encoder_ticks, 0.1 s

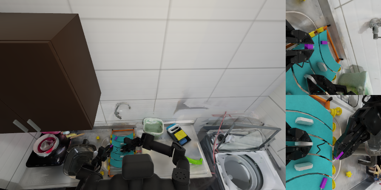R joints -54 -23 80 -91 -29 32 34, 377 148 83, -6 70 -71, 100 8 0, 8. L joints 32 32 7 -125 17 23 -14, 402 251 107, 79 -35 -50, -45 -89 -9, 14. Camera -107 -14 1352, 70 -3 -72, -1 -100 3
1431,1790,2955,1011,1718,2414,2433,8,2415,2415,2127,621,2243,2311,1885,14

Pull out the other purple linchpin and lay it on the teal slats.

1431,1790,2955,1011,1718,2414,2433,0,2378,2310,2064,713,2216,2184,1943,0
